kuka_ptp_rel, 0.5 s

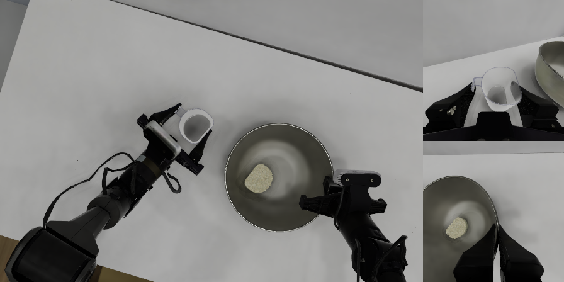R joints 19 111 -64 23 20 -12, 419 -139 84, 45 27 -85, 24 -95 -18, 3. L joints -13 125 -43 11 -54 -6, 449 164 51, 84 -36 -41, -39 -92 1, 78. Camera 388 99 953, 4 1 -100, 32 -95 0

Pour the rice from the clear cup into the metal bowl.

R: PTP_REL {A1 -0.08, A2 -0.10, A3 -0.10, A4 0.64, A5 0.02, A6 -0.22}
R: GRIP(0.0)
L: PTP_REL {A1 0.01, A2 -0.01, A3 0.06, A4 -0.03, A5 -0.07, A6 0.02}
L: GRIP(50.3)
